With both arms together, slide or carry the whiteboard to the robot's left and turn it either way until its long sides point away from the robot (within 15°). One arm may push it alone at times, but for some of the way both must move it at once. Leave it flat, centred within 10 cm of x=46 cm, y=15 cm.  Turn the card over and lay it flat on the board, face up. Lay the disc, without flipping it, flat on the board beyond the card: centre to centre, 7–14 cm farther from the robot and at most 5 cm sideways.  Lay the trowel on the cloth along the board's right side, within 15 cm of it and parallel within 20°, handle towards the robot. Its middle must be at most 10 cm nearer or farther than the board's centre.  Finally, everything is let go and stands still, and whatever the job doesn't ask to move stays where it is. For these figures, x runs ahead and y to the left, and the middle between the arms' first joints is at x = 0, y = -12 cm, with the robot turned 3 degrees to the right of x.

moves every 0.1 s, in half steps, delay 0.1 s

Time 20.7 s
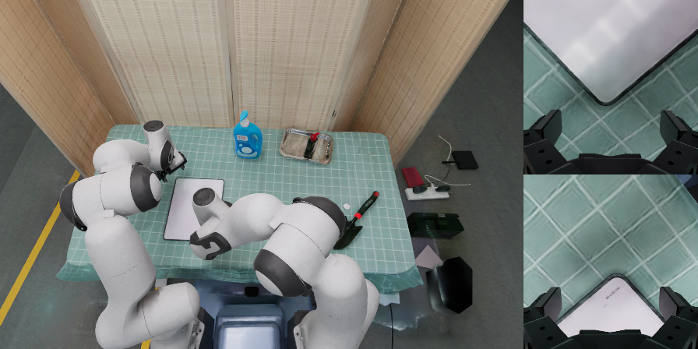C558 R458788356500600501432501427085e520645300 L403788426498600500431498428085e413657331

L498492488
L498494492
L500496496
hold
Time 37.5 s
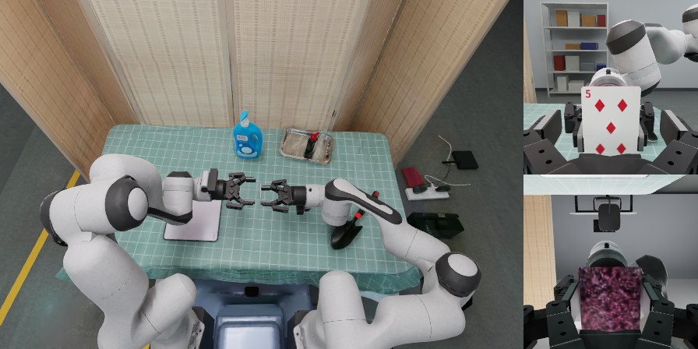C558 R501752383400498498502500400052e633716296 L498743382600500498498500400085e413646317

R502528506 L526518506500492502500
R502528504500500494490 L526518508500492502500
R502528504500500494490e492454524 L520518508500492502500
R502528504e492456524 L516518508500492502500
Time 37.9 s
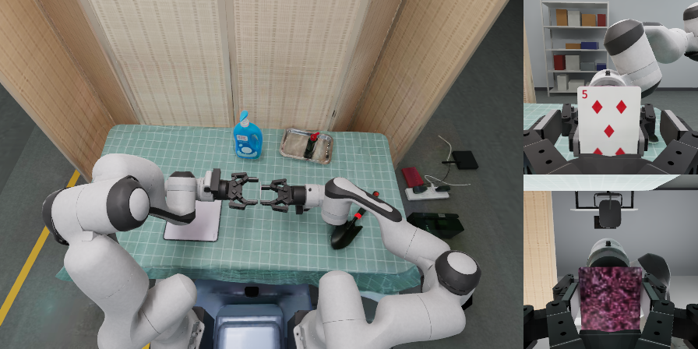C558 R501752384400496499501500400052e633715297 L501743382600500498498500400085e414646318

R502528502500498494490 L512518508500492502500
R502530502500498492490 L510518508502492502500
R504528504500498492490 L510516508502492502500
R504528504500500494490 L510516508502492502500
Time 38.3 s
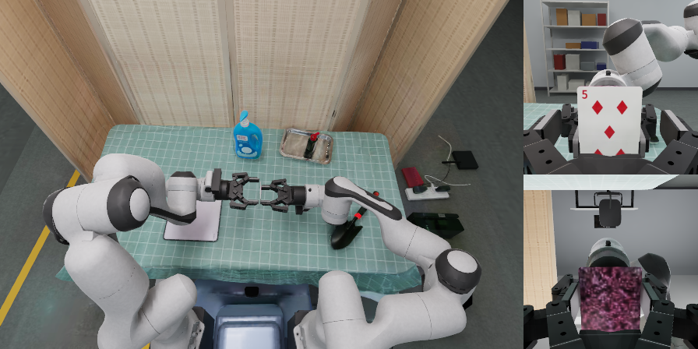C558 R501752384400497498502500400052e633713297 L501743382600500498498500400085e414646318

R504528504500500494490 L510516506502492502500
R502526504 L510516506502492502500
R502526504500500494490 L510516506502492502500
R502526504500500494490 L510516506502492502500
R502526504500500494490 L510518506502492502500
R502526504500500494490 L508516504
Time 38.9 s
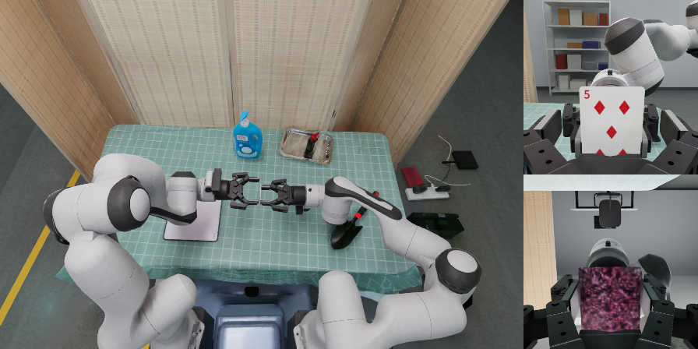C558 R501752384400497498502501400052e633713298 L501743383600501499499500400085e414646318

R502526504500498494490 L506512502
R502522502 L502508502
R502512502 L502508504
R502506500 L502506502
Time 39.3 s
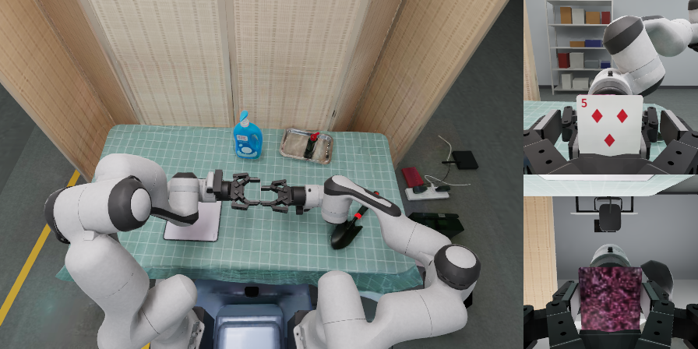C558 R501755384400499498502501400052e632710299 L502744383600501500500500400085e414646318

L502506502
L502506502
L502508502
L502508502
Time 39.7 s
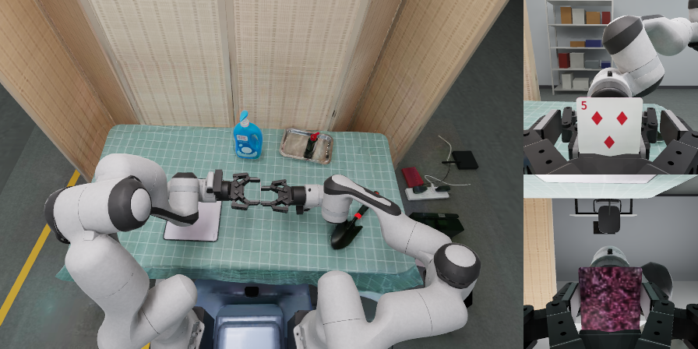C558 R501755384400500498502501400052e632709300 L502744383600501500500500400085e414646318

L502506502
L500506502
L500506502
L500506502
L500506502
L500506502500500500460
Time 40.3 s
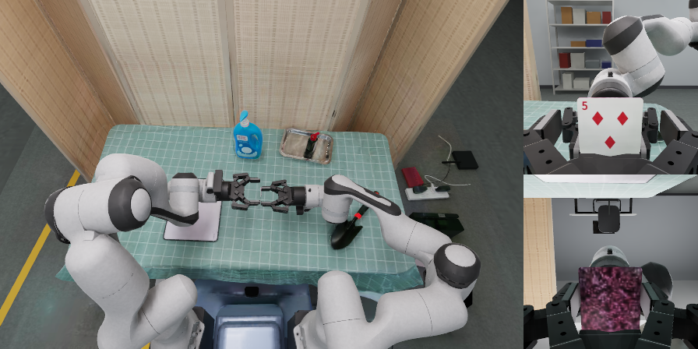C558 R502755384400499497503501400052e632709300 L502744383600501501501500400085e415646318

L500504502500500500460
L500504502500500500460
L500502502500500500460
L500502502500500500460
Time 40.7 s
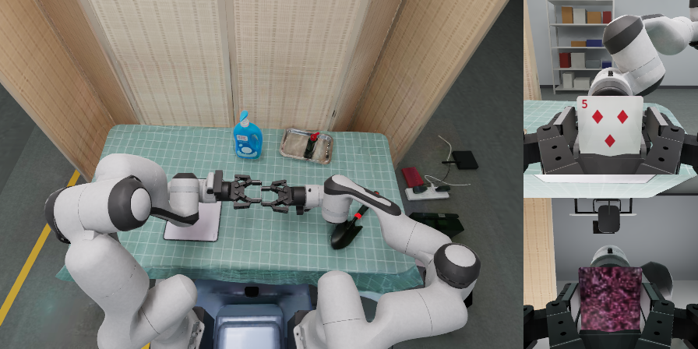C558 R502755384400499497503501400052e632709300 L502745383600501501501500400052e414646318

L502502502500500500460
L502502502500500500460
L502502502500500500460
hold
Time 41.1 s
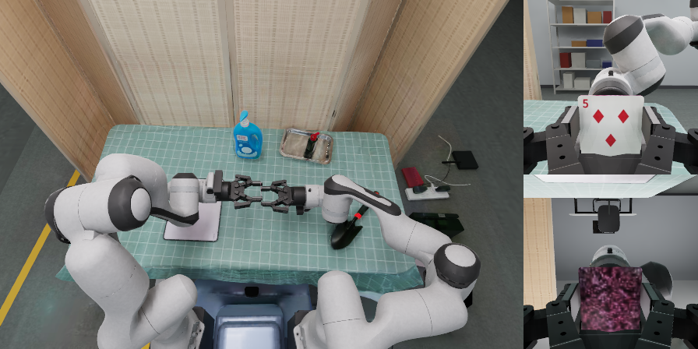C558 R502755384400499497503501400052e632709300 L502745383600501501501500400052e414646318

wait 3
R498500500500502500516
R498500500500502500516
R498498500500502500516
R498498500500502500510
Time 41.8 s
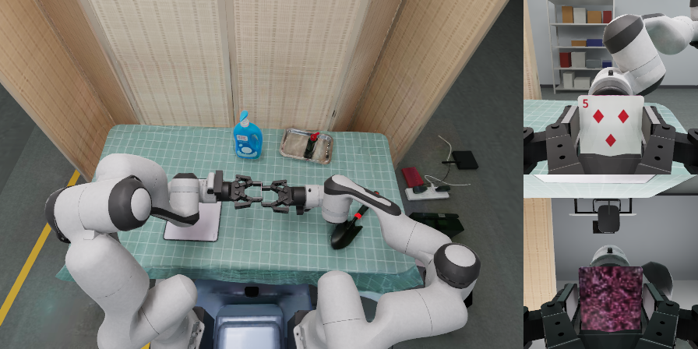C558 R502756384400499497503501400062e632709300 L503745383600502501501500400052e414646318

L496498504
L494496504
L494496504
L496496502
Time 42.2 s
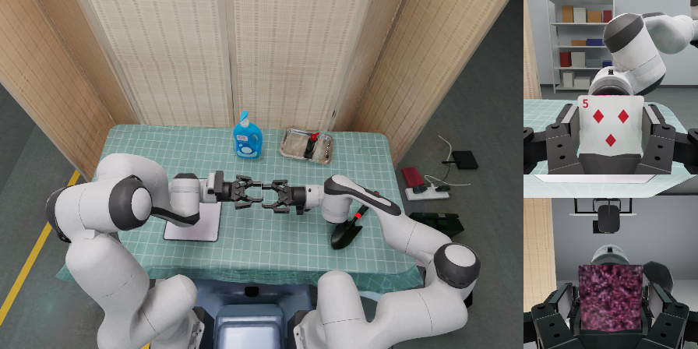C558 R502755384400499497503500400068e632709300 L502745383600502501501500400052e415646319

L498496500
L498496500
L498496500
L498496498
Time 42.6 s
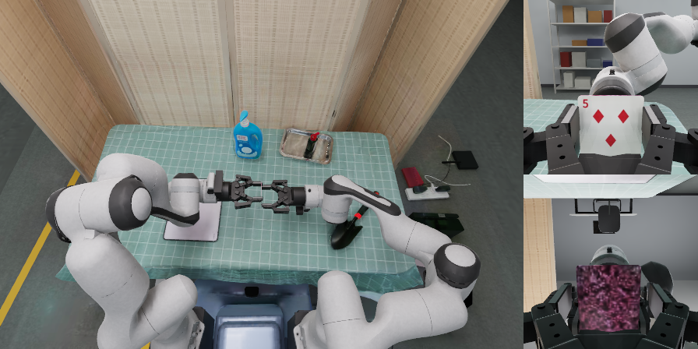C558 R501756384400499498502500400068e632709300 L502745383600502501501500400052e415646319

R510498502 L492496498
R518498502 L484496498
R538500504498502498500 L468500498500500502490
R554500504496502494500 L454502496500502504490
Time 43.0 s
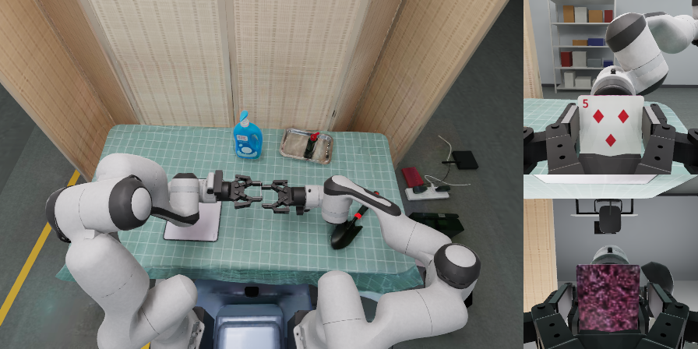C558 R502756384400500499501500400068e632709298 L501746384600502502502500400052e414646319

R576506504492506486500e506438460 L440508490500502514490
R590512500488508478500 L430514486500504522490
R598516498482510468500 L428522480498506534490
R598520494476512460500 L432530476496506546490
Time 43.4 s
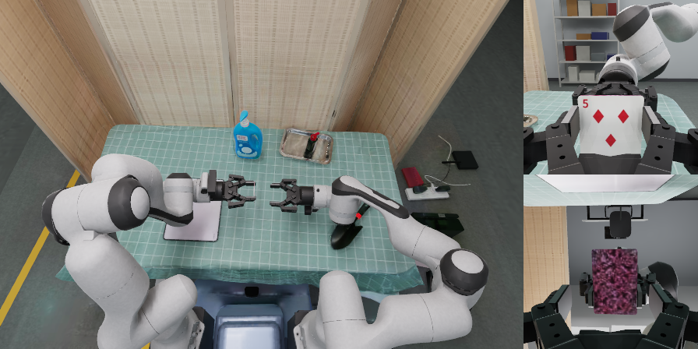C558 R512757387400504505495499400068e633705294 L494748385600507504504501400052e414646317

R596522494474514456495 L436536472496506552490
R592528494472516452495 L438538470494504556490
R590532496470516450500 L438540468494504558490
R590534496470518450500 L436542468494504558490
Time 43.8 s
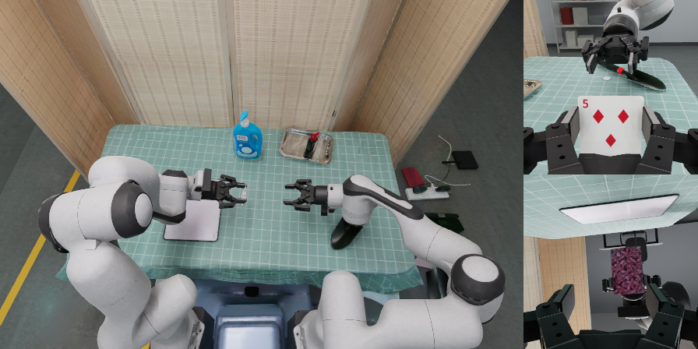C558 R527760389404524514483490402063e631688287 L485755385595532503503501400052e418641311

R592534498470518450500 L436542468494504558490
R596534498470520450500 L436542468494502558490
R596532498470520450500 L436542470494502558490
R598532498470522450500 L434542470494500558490
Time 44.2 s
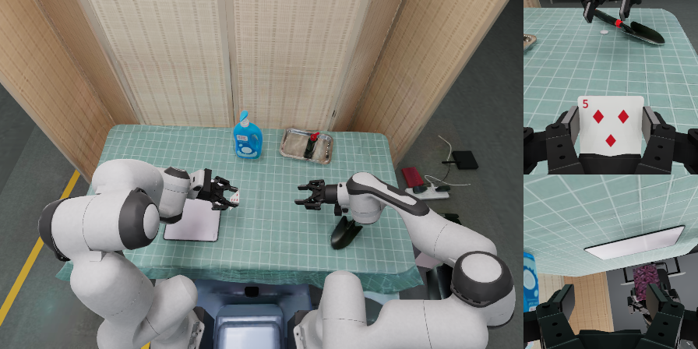C558 R539763391412543519472484405063e626674284 L478762384585552502502501400052e423638306

R598530498470522448495 L434542472494500558490
R598530498470522448495 L432542472494500558490
R598530498470522448500 L430542474494500558490
R600528500470522448500 L430542474496500558490
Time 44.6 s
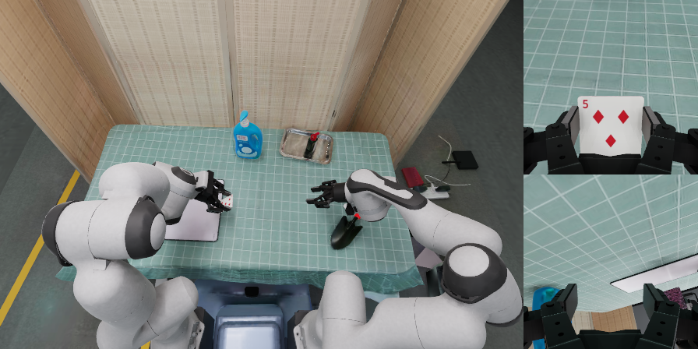C558 R553768392425562522458480412058e616660285 L470769382568573501501500400052e427636303

R600528502472522448500 L430542476496498556490
R602530506472522448500e390424542 L430542476496498556490
R606528508472522448500 L430542476496498556490
R608526512472522448500 L430542478498498556490
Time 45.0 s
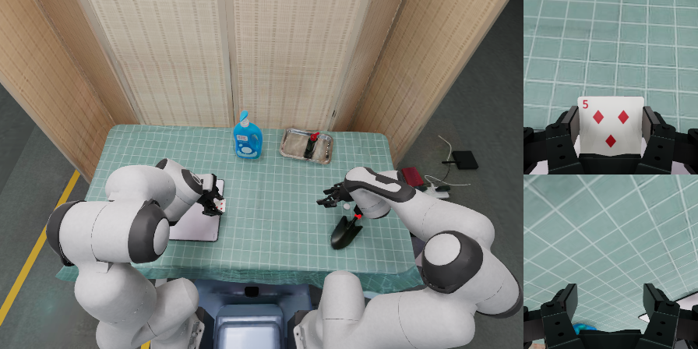C558 R567773392445581520442481421058e602648289 L460776381544590499500499400052e429636302

R608520514472522448495 L432542480498496556490
R608518516472522448495 L432544482498496554490
R606514516474524450500 L438550486500496550490
R600510516476524452500 L444552488500494542490
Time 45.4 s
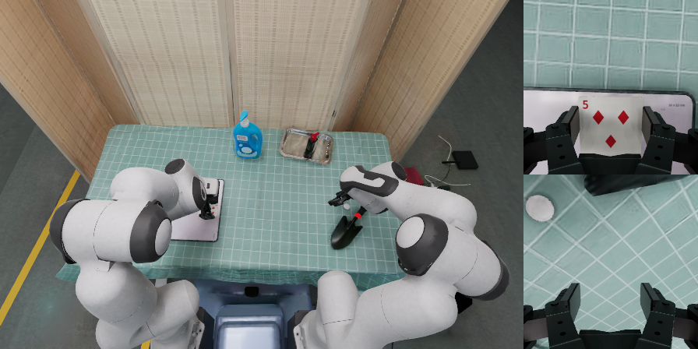C558 R580777393464592515432484429053e592644295 L452782379521598498499498400052e430636303

R576504512482518464500 L460542490500494528490
R564510510484516468500 L470542492500494520490
R556516508484514472500 L474540494502496516490
R552520506484514472500 L476538496502496514490
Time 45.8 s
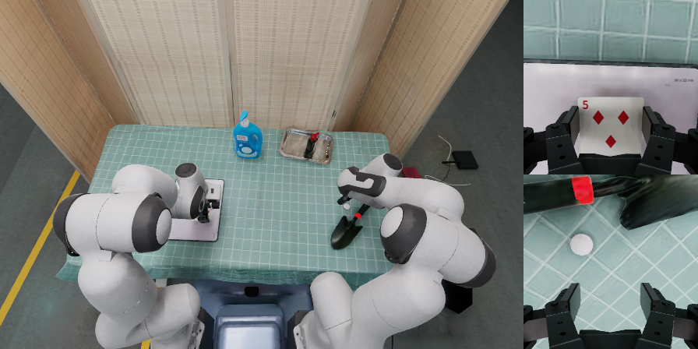C558 R591779394482598509424492436053e587643300 L446788378506600498500498400052e429638308

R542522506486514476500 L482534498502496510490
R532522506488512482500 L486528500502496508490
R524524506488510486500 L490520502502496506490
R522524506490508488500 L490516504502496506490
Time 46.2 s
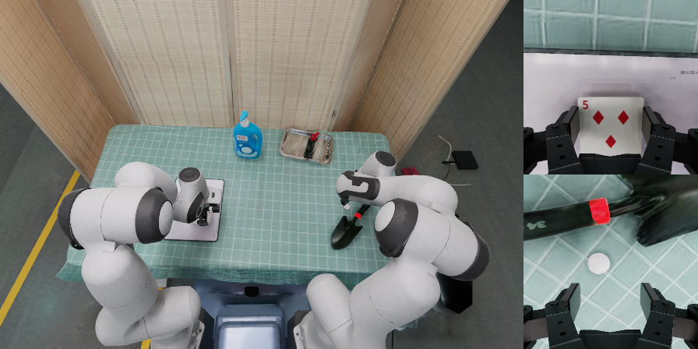C558 R596782394492600505420497440053e585644304 L444794377501600498500498400052e428641312

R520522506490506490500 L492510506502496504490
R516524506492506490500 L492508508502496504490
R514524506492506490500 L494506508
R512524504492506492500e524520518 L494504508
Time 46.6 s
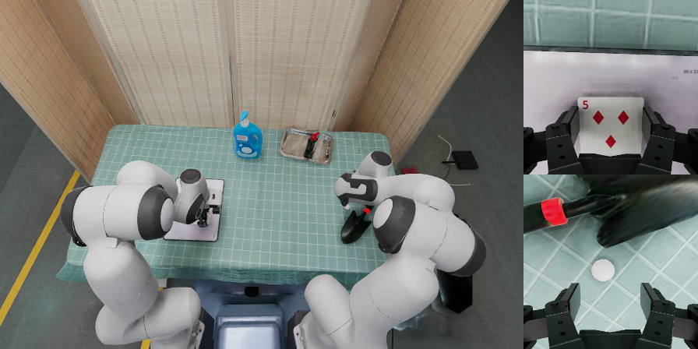C558 R597784394497600503418499442053e585645306 L444796377500600497500497400052e428642314

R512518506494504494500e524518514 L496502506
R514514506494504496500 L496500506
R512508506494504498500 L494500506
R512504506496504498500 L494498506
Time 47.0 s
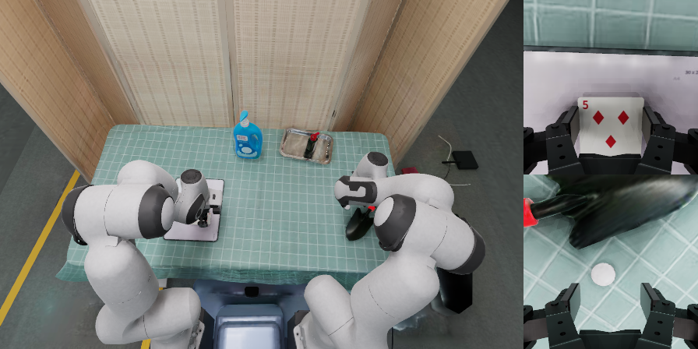C558 R597786394498600502418500443053e586646307 L444796377500600497500497400052e428642315

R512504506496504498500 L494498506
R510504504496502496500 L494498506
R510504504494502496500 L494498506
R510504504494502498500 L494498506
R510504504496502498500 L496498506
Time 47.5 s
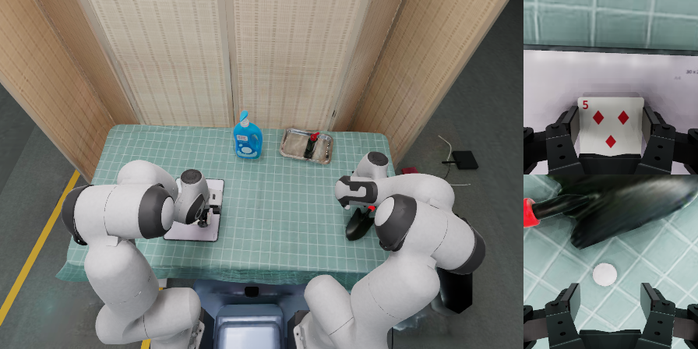C558 R597786395499600502418500443053e587646307 L444796377499600497501497400052e428642315

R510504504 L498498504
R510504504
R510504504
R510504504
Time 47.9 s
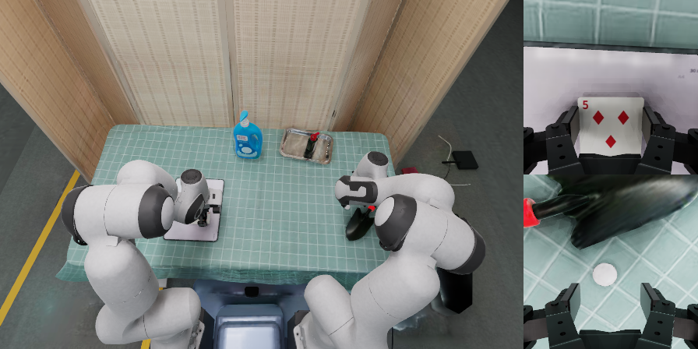C558 R597786395499600502418500443053e587647307 L443796377499600498502498400052e428642315

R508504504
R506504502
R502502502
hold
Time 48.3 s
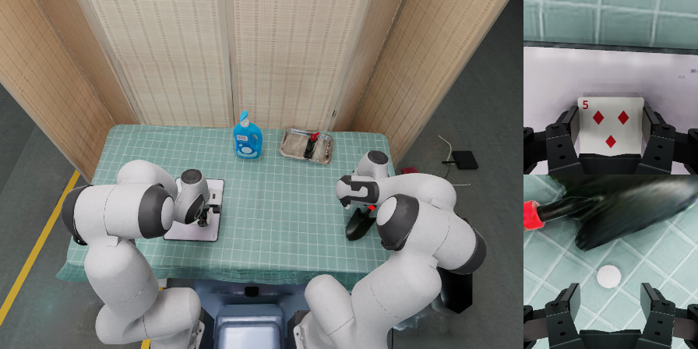C558 R598787395499600501417500444053e588647308 L443796378499600498502498400052e428642315

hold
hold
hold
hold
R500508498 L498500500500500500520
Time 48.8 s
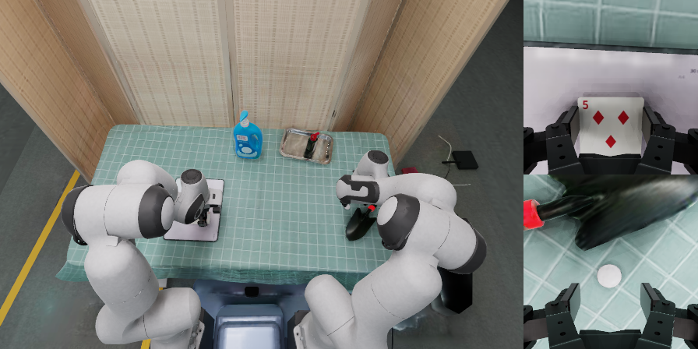C558 R598787395499600501417500444053e588648308 L443796378499600498502498400052e428642315

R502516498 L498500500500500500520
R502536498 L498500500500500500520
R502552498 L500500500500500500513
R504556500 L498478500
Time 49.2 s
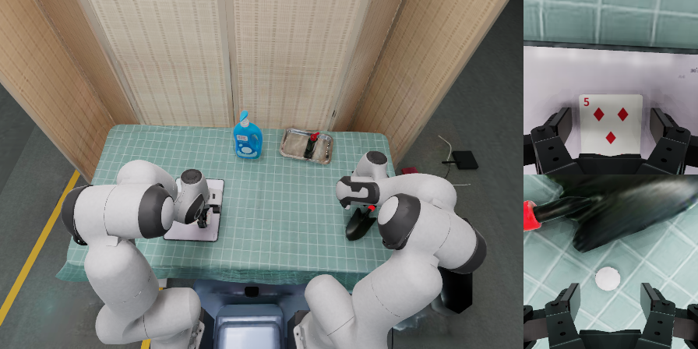C558 R598789394500600499417499444053e590649309 L443796378499600498502498400072e428642314

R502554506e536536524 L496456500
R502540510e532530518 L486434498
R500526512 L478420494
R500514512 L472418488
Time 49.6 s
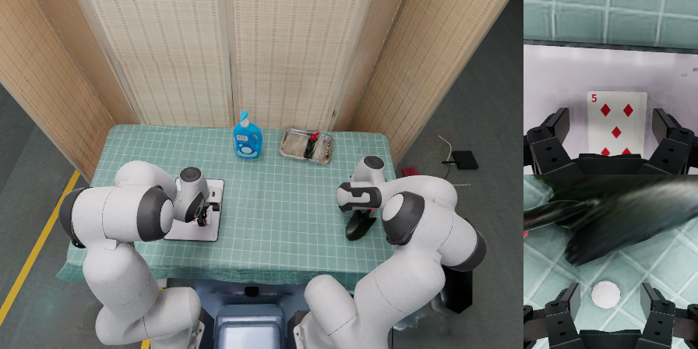C558 R599796393500600498417499444053e593652311 L442791380499600500503500400072e428640310

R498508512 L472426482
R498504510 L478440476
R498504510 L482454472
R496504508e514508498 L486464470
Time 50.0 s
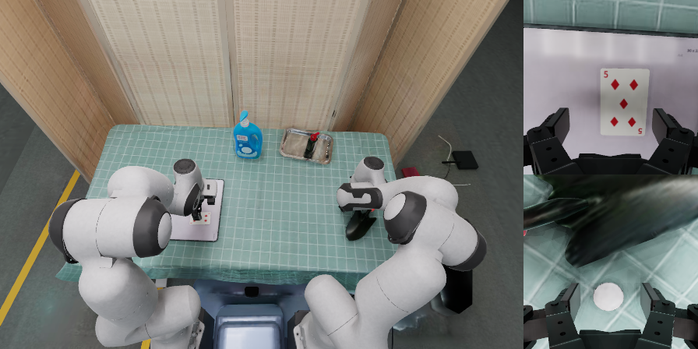C558 R599797394500600498417499444053e595654312 L439783381498600500503500400072e430637303

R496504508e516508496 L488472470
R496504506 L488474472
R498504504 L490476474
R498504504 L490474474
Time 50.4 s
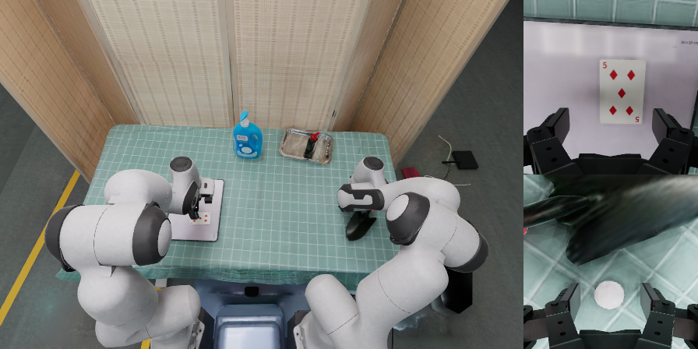C558 R599797394500600499417500444053e596654311 L437779381498600500503500400072e430635299

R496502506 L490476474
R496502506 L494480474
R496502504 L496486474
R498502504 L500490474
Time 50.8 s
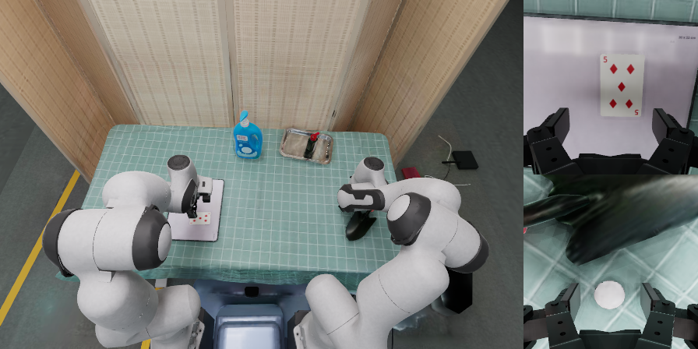C558 R599797394500600499417500444053e596654311 L436777380498600500503500400072e431635297

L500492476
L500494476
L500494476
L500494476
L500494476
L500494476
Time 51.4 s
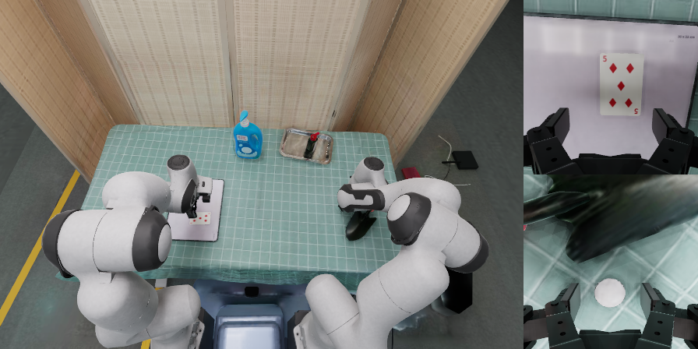C558 R599797395500600500417500444053e597655311 L435777380498600500503500400072e431634297

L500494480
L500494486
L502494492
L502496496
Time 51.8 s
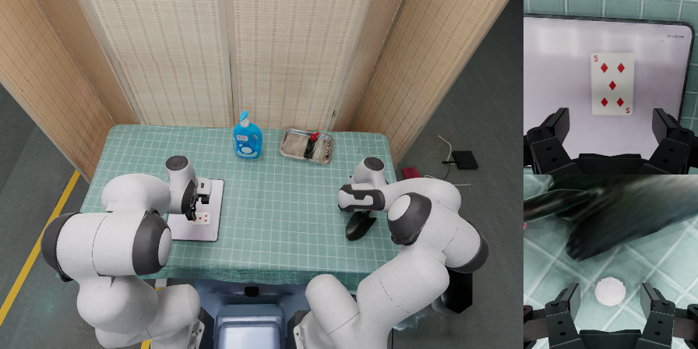C558 R599797395499600501417500444053e597655311 L435776378499600498502498400072e431634295

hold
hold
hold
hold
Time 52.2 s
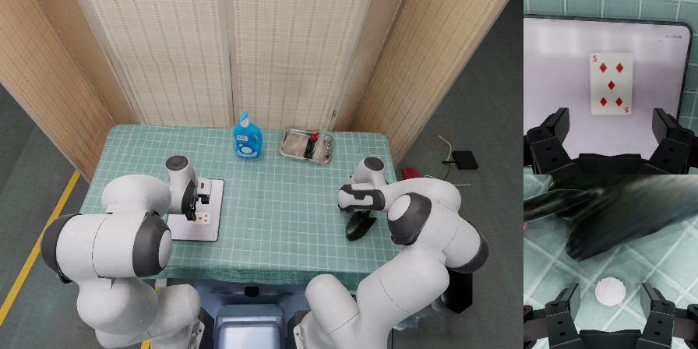C558 R599797395499600501417500444053e597655311 L435776377499600498502498400072e432634294

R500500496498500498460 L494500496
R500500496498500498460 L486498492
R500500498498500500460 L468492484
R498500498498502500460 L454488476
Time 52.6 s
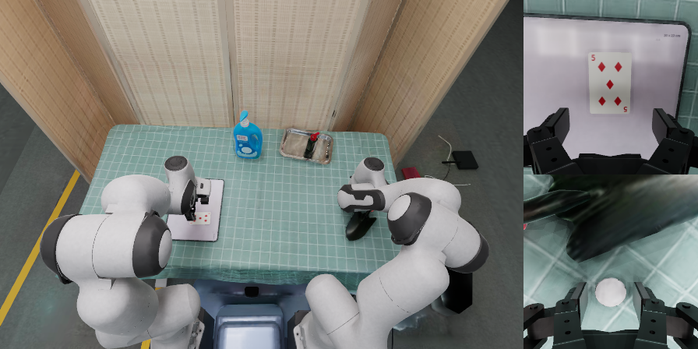C558 R599797395499600501417500444036e597655311 L435776377499600498502498400072e432634294

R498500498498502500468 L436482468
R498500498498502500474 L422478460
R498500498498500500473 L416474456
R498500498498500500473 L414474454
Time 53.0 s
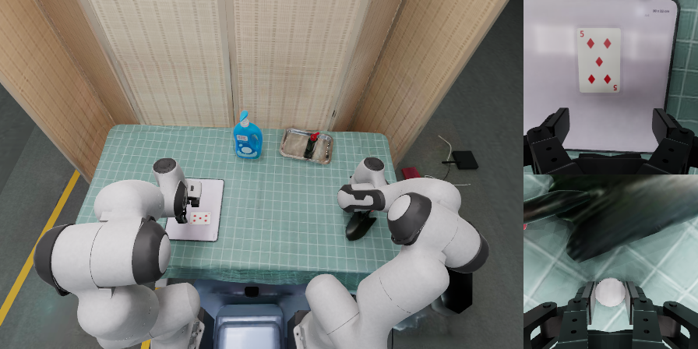C558 R599797395499600501417500444026e597655311 L424774372499600498502498400072e432633288

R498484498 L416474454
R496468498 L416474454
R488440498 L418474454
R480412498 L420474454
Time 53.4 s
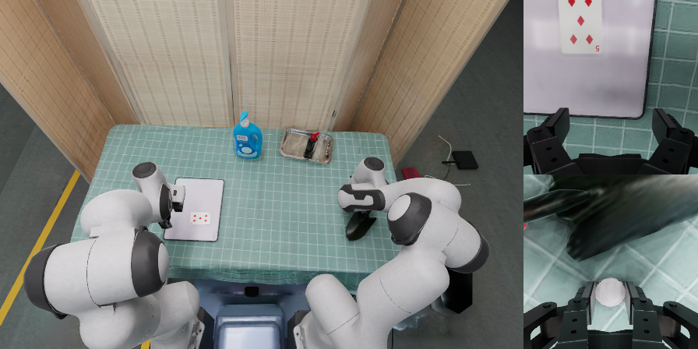C558 R598796396499600501417500444026e596654310 L411770365499600498502498400072e433632281

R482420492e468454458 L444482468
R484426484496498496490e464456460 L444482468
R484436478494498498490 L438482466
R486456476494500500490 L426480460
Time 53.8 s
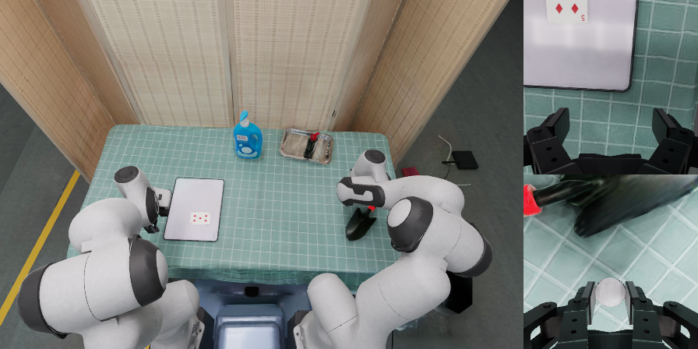C558 R596786398500600503417501444026e594650307 L402767360499600498502498400072e433631275

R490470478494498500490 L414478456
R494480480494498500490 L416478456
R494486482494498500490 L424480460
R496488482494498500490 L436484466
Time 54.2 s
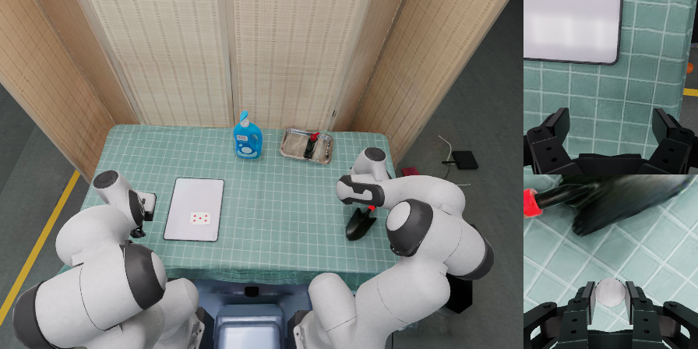C558 R595784397500600502416501445026e592648305 L392765355501600499503499400072e433631272

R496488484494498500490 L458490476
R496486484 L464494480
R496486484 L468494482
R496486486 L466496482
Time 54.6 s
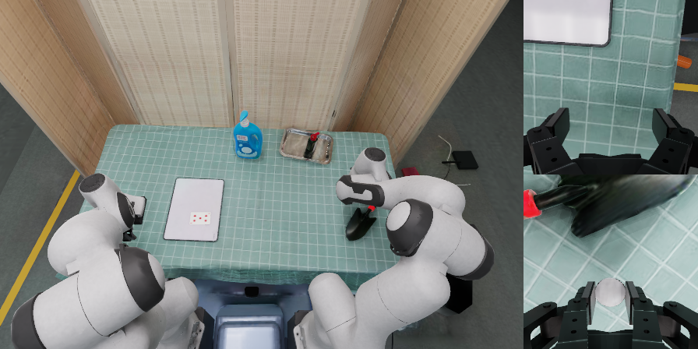C558 R595784397500600502416501445026e592648305 L386763352500600499503499400072e434631270

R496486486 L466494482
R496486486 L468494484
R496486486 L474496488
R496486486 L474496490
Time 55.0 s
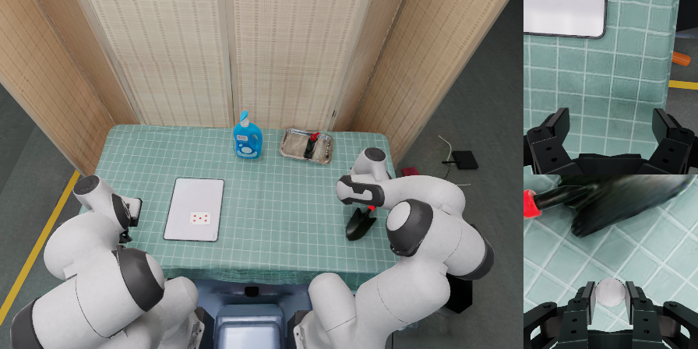C558 R595784397500600502416501445026e592648305 L383762350500600499503499400072e434632269

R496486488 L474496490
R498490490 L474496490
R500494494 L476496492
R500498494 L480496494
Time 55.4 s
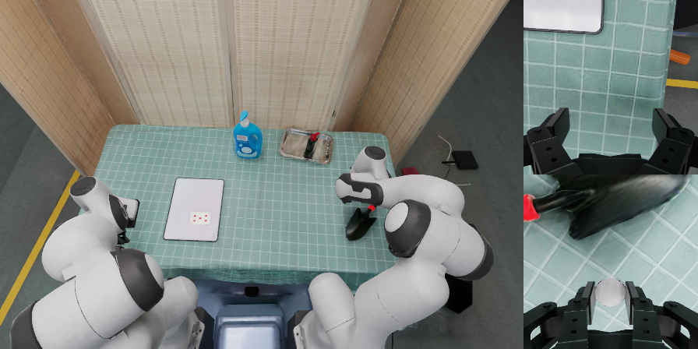C558 R595782396500600500417500445026e591647304 L381762348500600500503500400072e434632268

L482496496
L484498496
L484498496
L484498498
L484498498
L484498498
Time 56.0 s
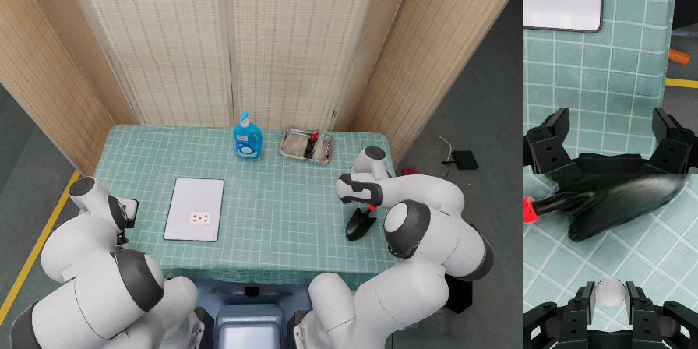C558 R595782395500600500417500444026e591647304 L381762348500600500503500400072e434632268

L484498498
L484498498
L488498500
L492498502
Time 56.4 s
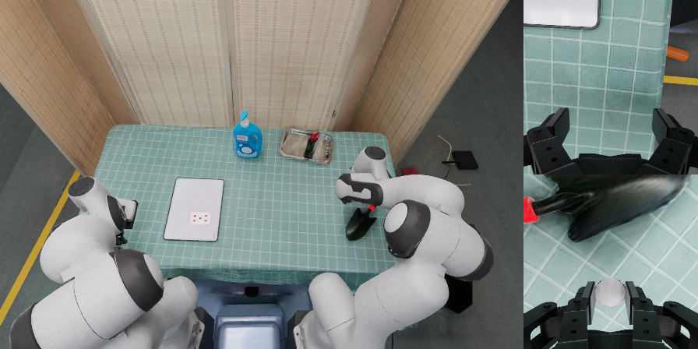C558 R595782395500600500417500444026e591647304 L379761347499600499502499400072e434632268

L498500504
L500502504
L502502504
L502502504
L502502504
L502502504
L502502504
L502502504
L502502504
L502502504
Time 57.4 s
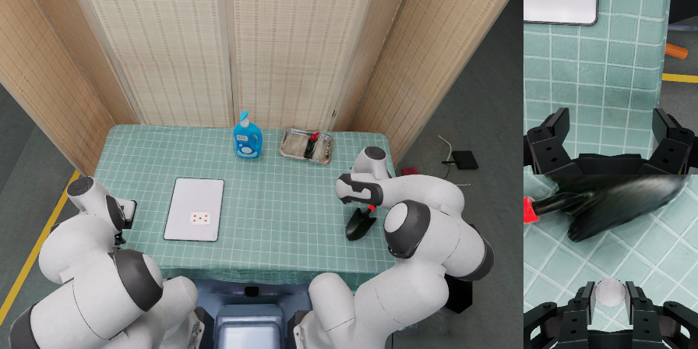C558 R595782395500600500417500444026e591647304 L379761347499600499501499400072e434632268

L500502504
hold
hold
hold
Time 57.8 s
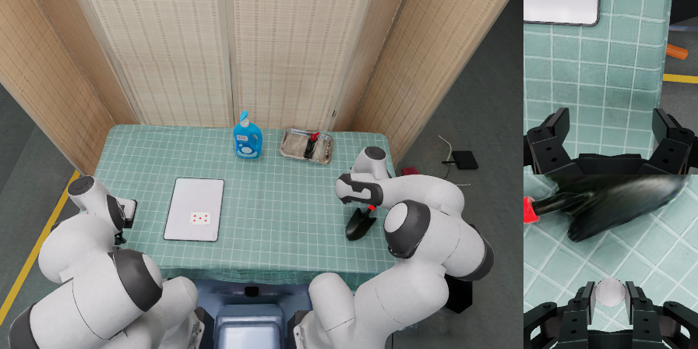C558 R595782395500600500417500444026e591647304 L379761348499600498502498400072e433632268

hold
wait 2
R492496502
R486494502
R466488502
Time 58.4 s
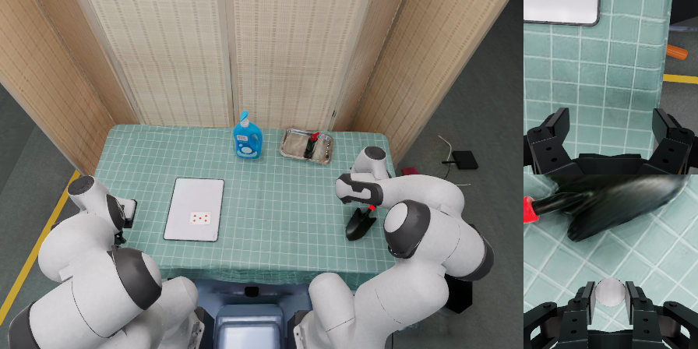C558 R594782395500600500417499444026e590646304 L379761348499600498502498400072e433632269

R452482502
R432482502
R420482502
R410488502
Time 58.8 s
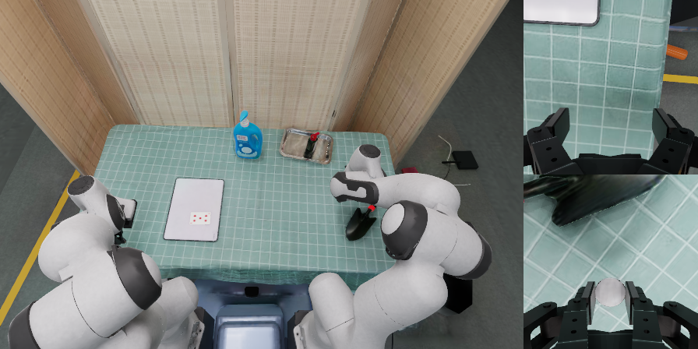C558 R587780396498600500418499443026e588645304 L379761348499600498502498400072e433632269

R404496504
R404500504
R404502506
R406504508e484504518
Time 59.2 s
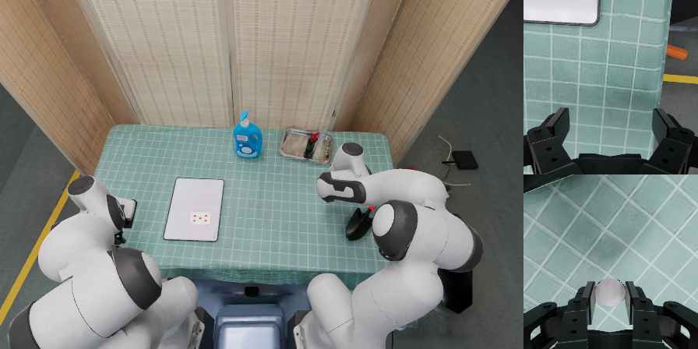C558 R573779396499600499418498443026e584644305 L379761348499600498502498400072e433632269

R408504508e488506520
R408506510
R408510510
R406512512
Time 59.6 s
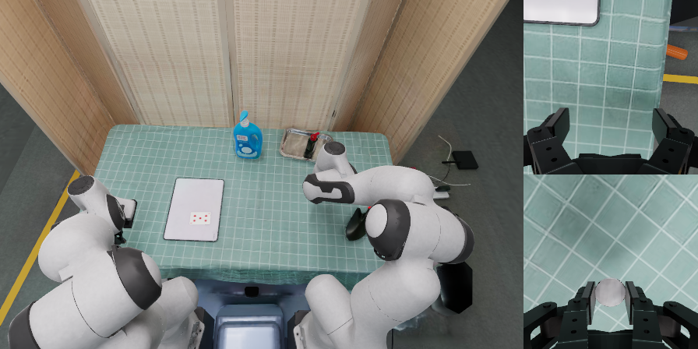C558 R557779396499600499418499443026e580644308 L379761348499600498502498400072e433632269

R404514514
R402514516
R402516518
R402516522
